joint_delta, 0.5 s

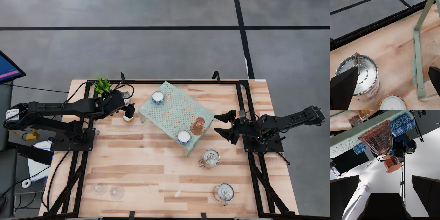R joints 16 11 5 5 28 28, 15 -214 228, 21 98 -2, -86 19 47, 80. L joints 15 60 36 -24 -32 -30, 159 213 163, 65 -39 -65, -52 -85 -1, 79. Camera -312 11 1056, 43 0 -90, 1 -100 0

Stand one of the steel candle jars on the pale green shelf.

L406505351583288310501
